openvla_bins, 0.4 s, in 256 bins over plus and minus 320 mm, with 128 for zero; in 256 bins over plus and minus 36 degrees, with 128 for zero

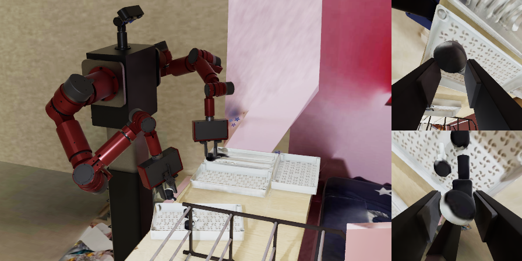R -98 221 1568, 23 88 41, -75 43 -50, 36. L 66 99 1900, 3 98 19, 98 -7 17, 30. Camera 851, 0 -94 -34

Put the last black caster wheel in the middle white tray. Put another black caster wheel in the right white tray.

128 135 131 128 128 128 101 128 134 130 128 128 128 78
